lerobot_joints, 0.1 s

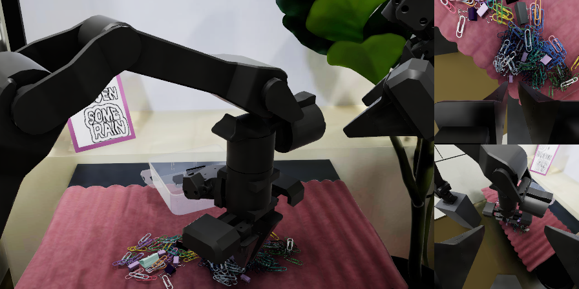R joints -8 45 67 -64 -7 -6, 136 -138 272, 42 61 -67, 82 -57 0, 86. L joints -10 119 95 -66 0 -101, 199 -31 41, 0 1 -100, 67 -75 -1, 14. Camera -287 76 462, 88 -12 -45, -14 -99 0
{"right_j1.pos": -7.9, "right_j2.pos": 45.5, "right_j3.pos": 66.9, "right_j4.pos": -63.7, "right_j5.pos": -7.4, "right_j6.pos": -6.4, "right_grip.pos": 100, "left_j1.pos": -10.5, "left_j2.pos": 119.2, "left_j3.pos": 94.6, "left_j4.pos": -65.9, "left_j5.pos": 0.0, "left_j6.pos": -101.4, "left_grip.pos": 16}

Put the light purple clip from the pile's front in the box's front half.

{"right_j1.pos": -7.9, "right_j2.pos": 45.5, "right_j3.pos": 66.9, "right_j4.pos": -63.7, "right_j5.pos": -7.4, "right_j6.pos": -6.4, "right_grip.pos": 100, "left_j1.pos": -11.0, "left_j2.pos": 118.9, "left_j3.pos": 93.4, "left_j4.pos": -64.9, "left_j5.pos": 0.2, "left_j6.pos": -102.5, "left_grip.pos": 16}
